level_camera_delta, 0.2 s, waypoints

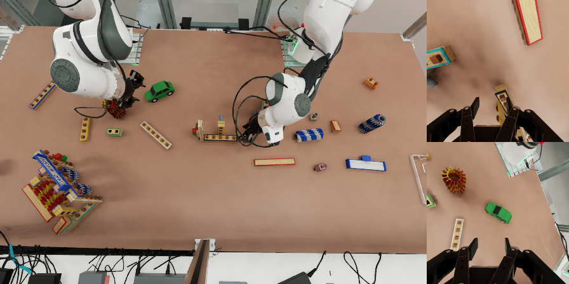R -289 686 440, 11 89 45, 48 -44 76, 57. L 138 861 338, -38 92 9, -41 -8 -91, 58. Camera 935, 0 95 32, 100 0 0

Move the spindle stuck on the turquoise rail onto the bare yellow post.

R500500500500500500501 L523492506494528492501
